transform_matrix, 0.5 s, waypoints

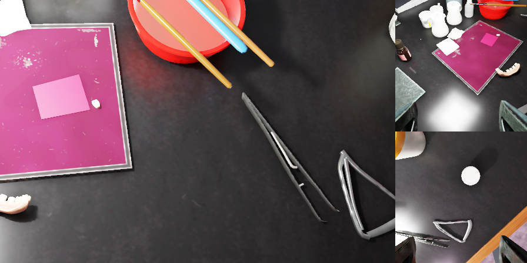R 275 -433 177, 12 -6 -99, -77 -63 -5, 71. L 247 165 144, 62 -63 -48, -72 -70 -1, 70. Camera 3 3 713, 39 -25 -89, -15 -97 20
right matrix: 0.621 -0.775 0.117 0.275 -0.775 -0.630 -0.058 -0.433 0.119 -0.054 -0.991 0.177; gripper: 0.071
left matrix: 0.324 -0.718 0.617 0.247 -0.351 -0.696 -0.626 0.165 0.879 -0.014 -0.477 0.144; gripper: 0.070

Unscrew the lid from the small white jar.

right matrix: 0.392 -0.920 0.026 0.276 -0.919 -0.392 -0.034 -0.458 0.041 -0.011 -0.999 0.133; gripper: 0.062
left matrix: 0.205 -0.854 0.477 0.242 -0.300 -0.519 -0.800 0.090 0.932 0.021 -0.362 0.122; gripper: 0.064
